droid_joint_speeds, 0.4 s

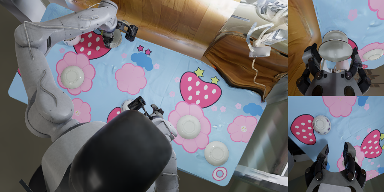R joints -74 -77 39 -115 -76 -30 82, 261 68 111, 17 44 -88, 98 -9 15, 47. L joints 41 -25 -26 -78 39 -44 -56, 373 456 69, 0 0 -100, -87 -49 0, 99. Camera 149 -18 1470, 10 11 -99, 74 -67 0

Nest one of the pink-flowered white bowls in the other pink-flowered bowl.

[0.32, -0.25, -0.35, 0.43, 0.26, -0.20, 0.15, 0.61, -0.01, 0.00, 0.01, 0.00, 0.00, 0.00, 0.00, 0.34]
